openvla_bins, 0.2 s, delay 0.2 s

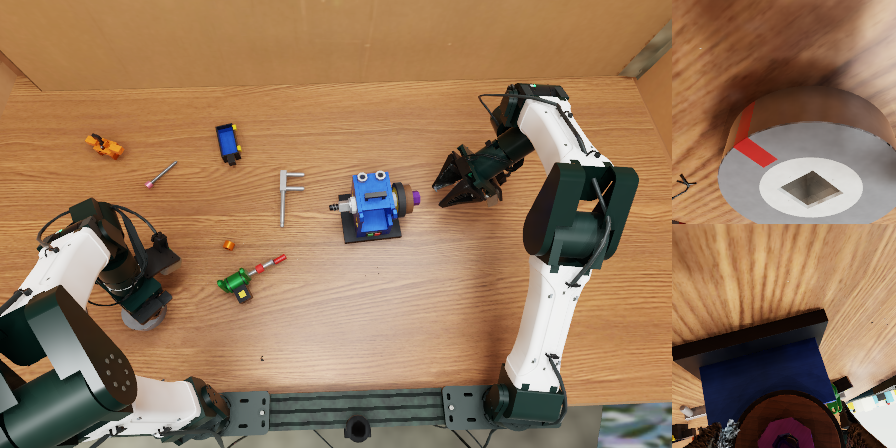R 215 -61 773, -67 51 54, 12 79 -60, 40. L -382 145 738, -18 52 84, 80 58 -18, 89. Camera 785, 1 -37 -93

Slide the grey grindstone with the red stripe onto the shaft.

128 128 128 128 128 128 115 127 130 131 129 128 128 254
